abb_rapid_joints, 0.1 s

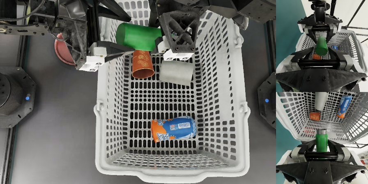R joints -11 10 -30 6 93 161, 63 -16 333, -5 30 -95, -99 -16 0, 47. L joints 7 -21 15 1 36 -1, 57 44 367, 13 -85 -52, -99 -15 -1, 61. Camera -162 9 794, 24 2 -97, 2 -100 -1
T_ROB_R: MoveAbsJ [-11.4,9.8,-29.6,6.2,93.1,160.9], vmax, fine, tool0;
T_ROB_R: g_MoveTo 46.7;
T_ROB_L: MoveAbsJ [7.5,-21.0,15.5,1.0,36.4,-1.0], vmax, fine, tool0;
T_ROB_L: g_MoveTo 60.6;

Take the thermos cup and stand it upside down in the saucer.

T_ROB_R: g_MoveTo 1.8;
T_ROB_L: MoveAbsJ [7.5,-20.4,14.9,0.6,35.6,-0.4], vmax, fine, tool0;
